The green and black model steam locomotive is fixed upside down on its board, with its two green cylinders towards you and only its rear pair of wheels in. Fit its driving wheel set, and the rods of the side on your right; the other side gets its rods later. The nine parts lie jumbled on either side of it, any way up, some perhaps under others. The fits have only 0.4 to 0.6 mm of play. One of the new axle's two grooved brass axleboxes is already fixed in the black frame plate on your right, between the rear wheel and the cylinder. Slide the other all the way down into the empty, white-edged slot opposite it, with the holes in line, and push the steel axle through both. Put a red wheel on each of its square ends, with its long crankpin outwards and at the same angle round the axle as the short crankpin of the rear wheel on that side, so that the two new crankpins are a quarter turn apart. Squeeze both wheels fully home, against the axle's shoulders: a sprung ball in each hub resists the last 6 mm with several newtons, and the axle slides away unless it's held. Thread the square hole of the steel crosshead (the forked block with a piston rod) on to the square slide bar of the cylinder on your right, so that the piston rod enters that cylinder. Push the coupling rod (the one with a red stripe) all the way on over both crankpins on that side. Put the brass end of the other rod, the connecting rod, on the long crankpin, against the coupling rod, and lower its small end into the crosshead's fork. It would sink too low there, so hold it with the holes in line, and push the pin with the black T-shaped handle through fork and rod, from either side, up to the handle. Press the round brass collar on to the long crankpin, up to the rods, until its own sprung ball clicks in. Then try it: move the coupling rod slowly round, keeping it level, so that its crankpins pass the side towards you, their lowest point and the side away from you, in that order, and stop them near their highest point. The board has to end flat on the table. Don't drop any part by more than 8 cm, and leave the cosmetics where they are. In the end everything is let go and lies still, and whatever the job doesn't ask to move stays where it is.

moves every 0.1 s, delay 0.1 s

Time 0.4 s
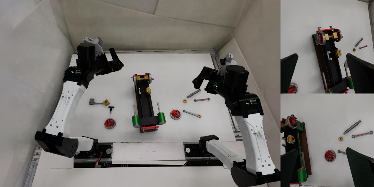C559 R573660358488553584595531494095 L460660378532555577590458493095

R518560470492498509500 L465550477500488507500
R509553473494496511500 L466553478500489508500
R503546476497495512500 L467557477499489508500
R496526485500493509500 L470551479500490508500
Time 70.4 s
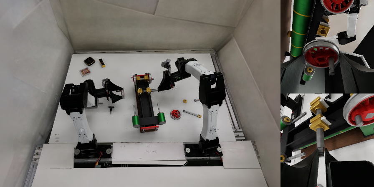C559 R522705379406525476495558581011 L467706374596505526496406533066

R495500500
R492500500
R491500500500499501490
R488500499
R485500499501498502490
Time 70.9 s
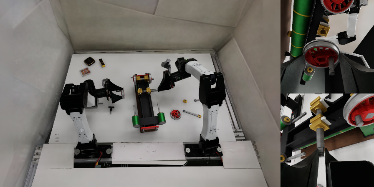C559 R522705379406525476495559581011 L467706374596505526496406533066

R483500499501498502490
R481500499502497503490
R478500498502496503490
R476500498503496504490
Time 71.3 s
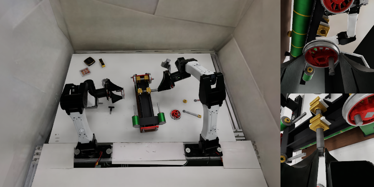C559 R522705379406525476496560580011 L467706374596505526496406533066

R474500498503495504490
R471500497504495505490
R474500498504495505490
R477500499502497505490
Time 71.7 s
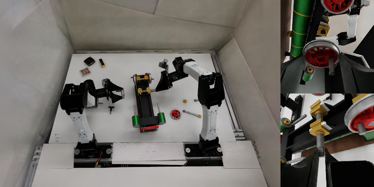C559 R518705379407525474494559581011 L467706374596505526496406533066

R479500499502497505490
R481500500501497505490
R483500499501497504490
R486500499501498504490
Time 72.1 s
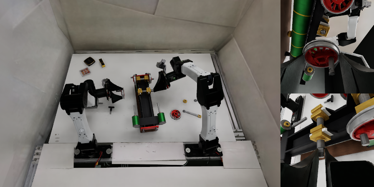C559 R515705378407524473491558581011 L467706374596505526496406533066

R488500501501498504490
R489500500501499504490
R490500500501498504490
R490500500501498504490
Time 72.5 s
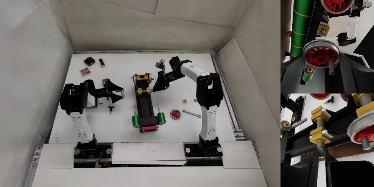C559 R513705378407523473491558581011 L467706374596505526496406533066

R494500500501499503490
R497500502
hold
R502500501
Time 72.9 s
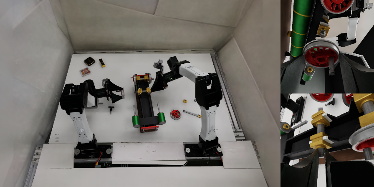C559 R511705378407523472489557582011 L467706374596505526496406533066

hold
hold
hold
hold
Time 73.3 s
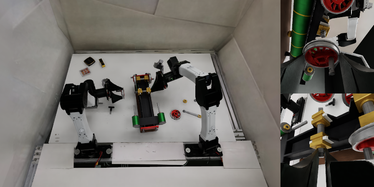C559 R511705378407522472489557582011 L467706374596505526496406533066

hold
L514500501497500500490
L529500502495500500490
L535500503494500500490
L533499505496499500490
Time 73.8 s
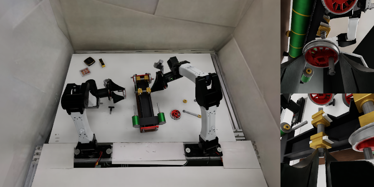C559 R511705378407522472489557582011 L474706373597506522497407537066

L523500509498496500490
L519499512500495500490
L512498512502495500490
L508498510503496500490
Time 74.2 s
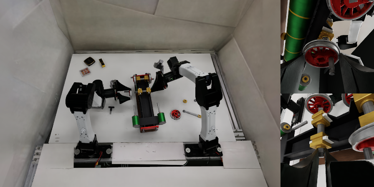C559 R511705378407522472489557582011 L480707374597507522497409541066

L503498508503497500490
L501498508503497500490
L501498507503497500490
L501498507503497500490
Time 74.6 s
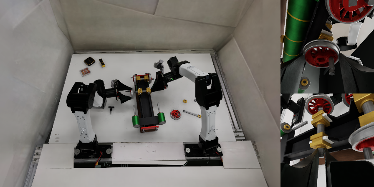C559 R511705378407522472488557581011 L481707375597507523497409541066

L501498505502498500490
L501499503
hold
hold
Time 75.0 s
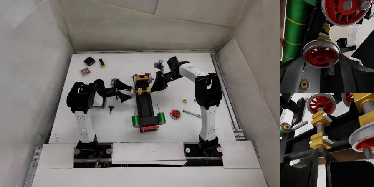C559 R511705378407522472488557581011 L481706376596507525496408539066

hold
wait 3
L502501500501500499490
L504501500
L504501500
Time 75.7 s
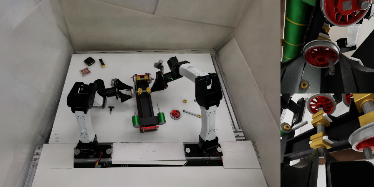C559 R511705378407521472488557581011 L481707376597506525496408539066

L503499500
L501497501
L500498501
hold
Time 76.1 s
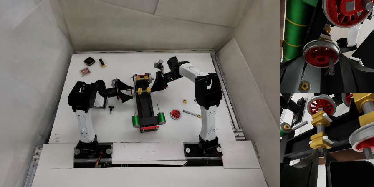C559 R511705378407521472488557581011 L482707376597506525496408538066

hold
hold
L502499501500500499490
L503499501
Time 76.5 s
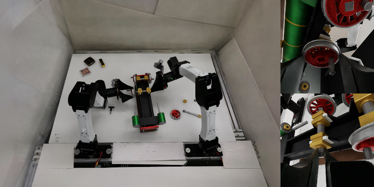C559 R511705378407521472488557581011 L482707376597506525495408538066

L504500501
L504501501
L503501502
L503501502
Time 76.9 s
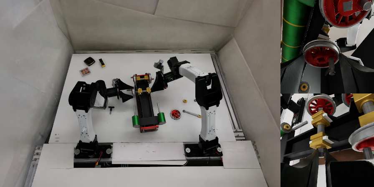C559 R511705378407521472488557581011 L483706376597505525495407538066

L502500501
L502501500
L502501499
L502501499
L502502498
L502503499
L502503499
L501503500
L501502500
L500502500
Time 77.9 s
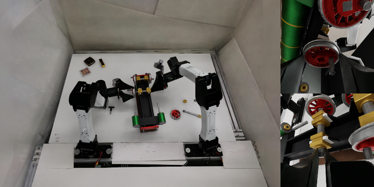C559 R511705378407521472488557581011 L484706376597504525495407537066

L502502501
L504502501
L505502501
L500500500500500500490
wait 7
R499500500
R497500500 L502501500
R496501499 L504500500
R495501499 L505501500
R494501499 L506501500
R493501499 L506501501
R493501499503499499490 L506501501
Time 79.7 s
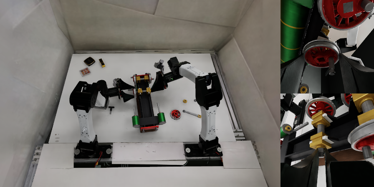C559 R511705378406519472488559580011 L485706376597504525495407537066

R493501499504499498490 L506501501
R492501499505499498490 L507501501
R492502498505499498490 L508501501
R491502498505499498490 L507501501
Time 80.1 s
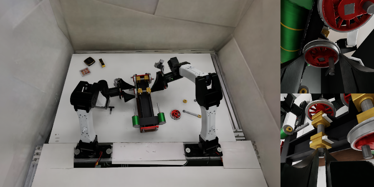C559 R511705378406518472489561578011 L487706376597504525495407537066

R491502498506499498490 L506502501
R491502498506498498490 L507502501
R491502498507498498490 L508502501
R491502498507498498490 L508501501
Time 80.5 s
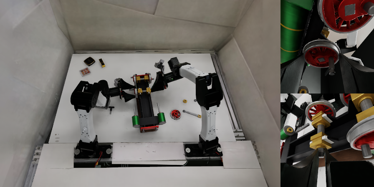C559 R511705378405518473489562578011 L487706376597504525494407537066

R491502498507498498490 L508501501
R491502498507498498490 L508501501
R491502498507498497490 L508501501
R491502498507498497490 L508501501
R491502498507498498490 L509501501
R500500500500500500490 L500500500
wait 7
R499500500500500500514
R500500500500500500512
R500500500500500500511
R500503501
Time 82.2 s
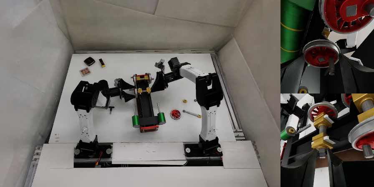C559 R511704378405516472488563577022 L487706377597505525495408538066

R510502504
R520500507
R533499503502499493540
R544500496501499487540
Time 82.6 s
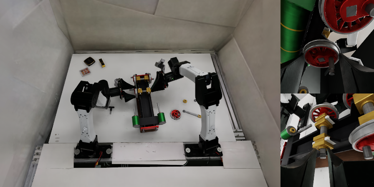C559 R512703379405514471486561578027 L487706377597505525495408538066

R556506470501497470540
R562512448501494454521
R562516441503493446517
R561512446507495445507
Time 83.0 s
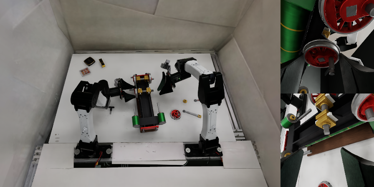C559 R526704371412536470499563577080 L487706377597505525495408538066

R553515462508498451500
R546524471505501456500
R540530482506504461500
R538530487507506463500
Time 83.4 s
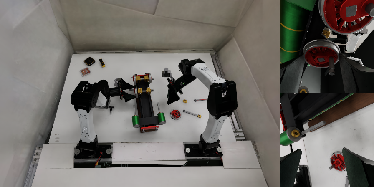C559 R536705359430565470518556581081 L487706377597505525495408538066

R535527490509507465500
R532523494512508466500
R529523497513510468500
R528524500514512469500
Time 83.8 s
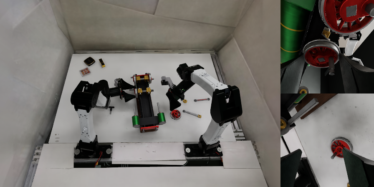C559 R540711353444579475531548582081 L487706377597505525495408538066

R526523504516514471500
R525522509518516472500
R523520512520518474500
R523518514522520476500
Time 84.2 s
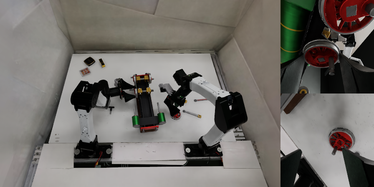C559 R544718348461591487547532582081 L487706377597505525495408538066

R522516517524521479500
R521513519525522481500
R518507522521519485500
R516502523517515488500
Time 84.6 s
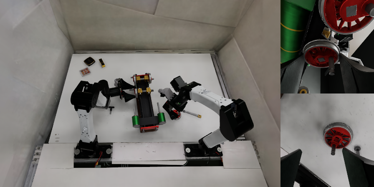C559 R546723346472596503560514579081 L487706377597505525495408538066

R514499523514511490500
R514499519511508491500
R514499515510507492500
R514498514509506492500
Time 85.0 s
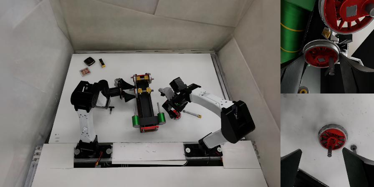C559 R546724349474596509564510576081 L487706377597505525495408538066

R514498512508505492500
R512498511507504493500
R510499508505502494500
R507500506503501496500
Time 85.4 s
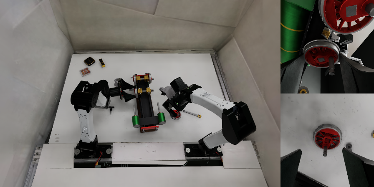C559 R548723351479596516567503574081 L487706377597505525495408538066

R505501503501501497500
R503501501
hold
hold
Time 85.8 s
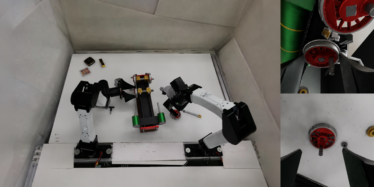C559 R549723352481597518568500573081 L487706377597505525495408538066

hold
hold
R500513500
R501526501
R501532501
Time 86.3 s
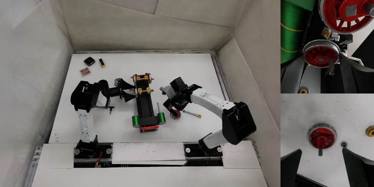C559 R550724352481597518568499573081 L487706377597505525495408538066

R500531501
R498522504
R496515507
R497510506
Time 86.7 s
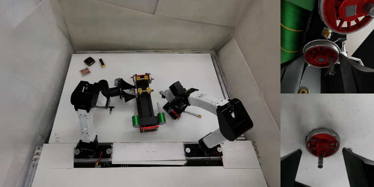C559 R550732352482597517568500573081 L487706377597505525495408538066

R498507504
R499505501
R500505500
R501505499
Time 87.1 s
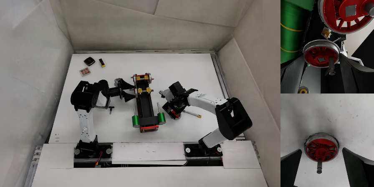C559 R549733353481597518568499573081 L487706377597505525495407538066

R501505499
R501504499
R501503499
hold
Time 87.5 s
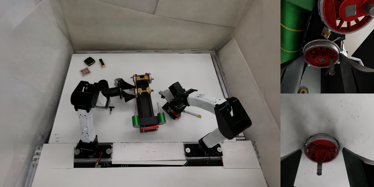C559 R549734352482597517568500573081 L487706377597505525495407538066

hold
hold
R500500500500500500470
R500500500500500500470
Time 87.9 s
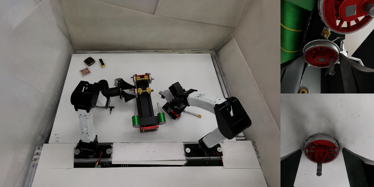C559 R550734352482597517568500573073 L487706377597505525495407538066

R500500500500500500478
R500500500500500500486
R500499500500500500486
R500500500500500500486
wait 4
R499485500
R499470500500501501490
R493463507497509510490
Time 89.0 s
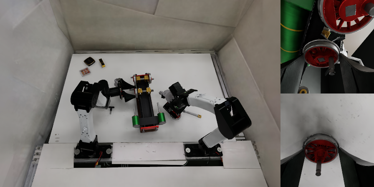C559 R550734352482597517568500573066 L487706377597505525495407538066

R486457516495518520490
R481459527493528532490
R478463529489533538490
R478461533486533544490
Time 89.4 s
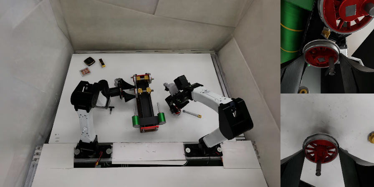C559 R549726357470594517579515560066 L487706377597505525495407538066

R476456540486533548490
R473453548486531551490
R471451551487528552490
R468454546488522548490
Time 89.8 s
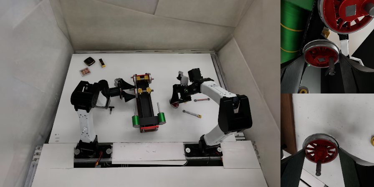C559 R547718370439577521579558519066 L487706377597505525495407538066

R468457541490517544490
R471460532493511536490
R475463527496508530490
R479468521496505525490
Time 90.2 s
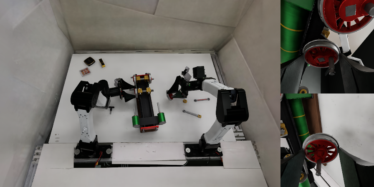C559 R542714378423559525561579500066 L487706377597505525495407538066

R481473518496504523490
R482479514495502521490
R483482511495502519490
R484483508495501518490
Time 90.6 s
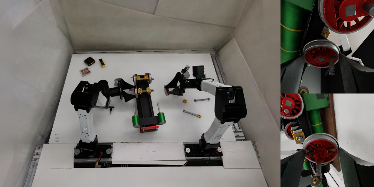C559 R537710384416546528546588492066 L487706377597505525495407538066

R484483507496500517490
R483483506496499517490
R483484504496498516490
R482484501495496516490
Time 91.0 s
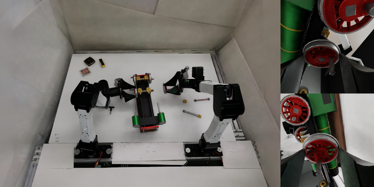C559 R535710387412538530535592485066 L487706377597505525495407538066

R481484498495495516490
R480484496494494516490
R481485493494493515490
R482485492494493515490
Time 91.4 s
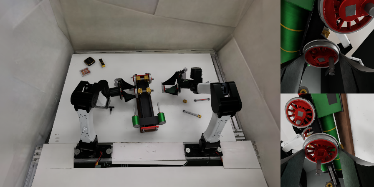C559 R532710387408529527523595477066 L487706377597505525495407538066

R483485491494492514490
R484486489493491514490
R484486488493491513490
R484487486493491513490
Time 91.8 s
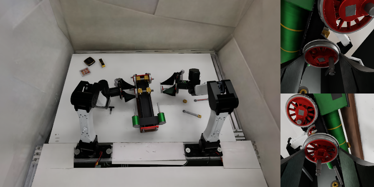C559 R529710386405522523515594471066 L487706377597505525495407538066

R484487485493490512490
R482487485494490511490
R481487486495491509490
R478488487497492507490
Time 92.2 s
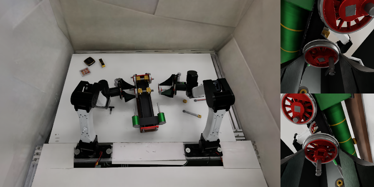C559 R526709384403515517508592463066 L487706377597505525495407538066

R475488488499494505490
R480489492500495504490
R487491494501496503490
R493493498
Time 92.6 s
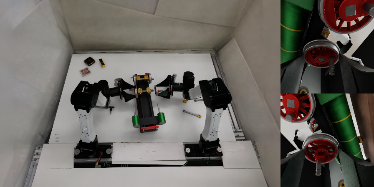C559 R520708381401512512506592461066 L487706377597505525495407538066

R496494499
R496494499
R496494499
R496495499
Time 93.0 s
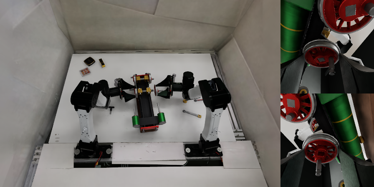C559 R520708381401511512505592461066 L487706377597505525495407538066

R496496499
R497497499
R498497499
R499498500
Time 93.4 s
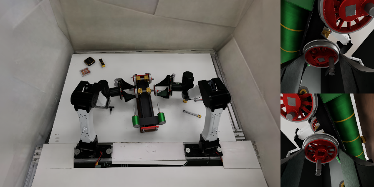C559 R519707381401510511505592461066 L487706377597505525495407538066

hold
hold
hold
R500498501
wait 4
R498501500
R497501499500499501490
R497501499
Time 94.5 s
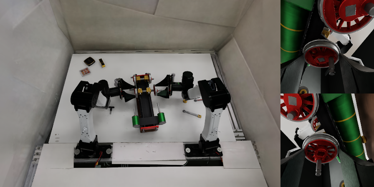C559 R519706380401510510505592462066 L487706377597505525495407538066

R498501500
hold
hold
hold
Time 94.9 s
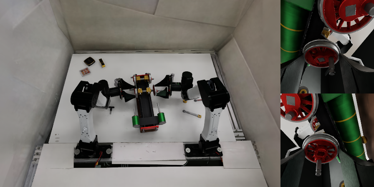C559 R518707380401509510505592462066 L487706377597505525495407538066

hold
hold
hold
hold
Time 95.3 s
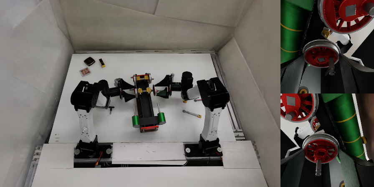C559 R518707380401509510505592462066 L487706377597505525495407538066

hold
R500501500
R498501500
R496500500
R495500499
R494499500
R494499501
R494500502
